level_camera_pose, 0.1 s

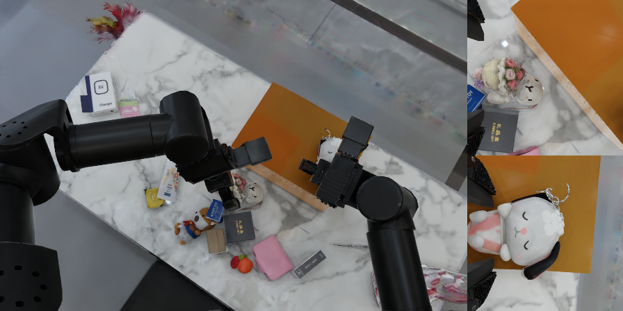R 224 986 241, 13 95 28, 90 1 -44, 66. L -11 1008 232, 20 98 6, 30 0 -95, 82. Camera 1122, 0 96 28, 100 0 0
R556746310513595528590501456066 L497752308520598506530500405082

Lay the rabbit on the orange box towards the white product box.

R556746310512595528590501456068 L497752308520598506530500404082
